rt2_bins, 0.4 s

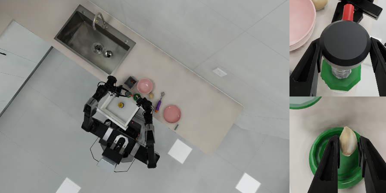R 461 70 57, 32 81 -49, 93 -36 1, 16. L 439 156 193, 17 -87 -45, -98 -20 2, 42. Camera 422 -28 1478, 5 3 -100, 49 -87 0

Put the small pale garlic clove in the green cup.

0 125 129 117 128 128 128 230 128 128 128 128 128 128 255
